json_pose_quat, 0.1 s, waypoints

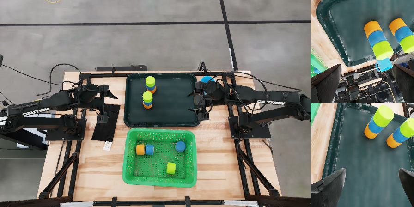R 80 -161 207, 23 68 -70, 94 3 34, 62. L 81 207 193, 21 -69 -69, 95 -1 31, 61. Camera -301 4 1036, 42 1 -91, -1 -100 -1
{"right": {"position": [0.080, -0.161, 0.207], "rotation": [0.143, -0.594, -0.705, -0.361], "gripper": 0.062}, "left": {"position": [0.081, 0.207, 0.193], "rotation": [0.361, 0.694, 0.602, -0.159], "gripper": 0.061}}

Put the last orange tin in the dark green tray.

{"right": {"position": [0.075, -0.137, 0.211], "rotation": [0.092, -0.508, -0.770, -0.374]}, "left": {"position": [0.081, 0.208, 0.192], "rotation": [0.361, 0.695, 0.602, -0.156], "gripper": 0.062}}
